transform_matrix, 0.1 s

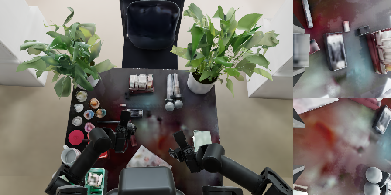R 274 -161 114, 42 21 -88, 45 -89 0, 64. L 394 102 85, 52 -11 -85, -23 -97 -1, 58. Camera 68 -10 1328, 37 1 -93, 0 -100 -1
right matrix: 0.788 0.450 0.421 0.274 0.398 -0.893 0.210 -0.161 0.470 0.002 -0.883 0.114; gripper: 0.064
left matrix: 0.824 -0.229 0.518 0.394 -0.200 -0.973 -0.113 0.102 0.530 -0.011 -0.848 0.085; gripper: 0.058

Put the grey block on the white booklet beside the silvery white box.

right matrix: 0.788 0.450 0.420 0.274 0.398 -0.893 0.210 -0.161 0.470 0.001 -0.883 0.114; gripper: 0.065
left matrix: 0.812 -0.297 0.501 0.336 -0.253 -0.955 -0.157 0.073 0.525 0.000 -0.851 0.083; gripper: 0.018
